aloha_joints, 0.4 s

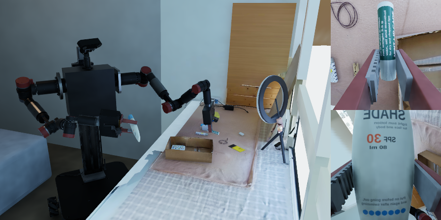R joints 160 -110 -75 -38 49 62 47, 675 77 299, 42 89 -15, -41 5 -91, 53. L joints -144 -76 87 -72 4 125 -32, 531 607 129, 0 17 -99, 73 -67 -12, 16. Torso joints 441. Base. Head 28 46. Camera 1874 -321 843, -85 40 -34, 42 91 0
[-2.520, -1.326, 1.525, -1.253, 0.073, 2.185, -0.554, 0.22, 2.795, -1.916, -1.310, -0.659, 0.857, 1.087, 0.822, 0.76, 0.441, 0.000, 0.000, 0.000, 0.489, 0.801]

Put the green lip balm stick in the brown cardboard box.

[-2.408, -1.529, 1.524, -1.518, 0.222, 2.215, -0.756, 0.01, 2.795, -1.916, -1.310, -0.659, 0.857, 1.087, 0.822, 0.18, 0.441, 0.000, 0.000, -0.001, 0.488, 0.801]
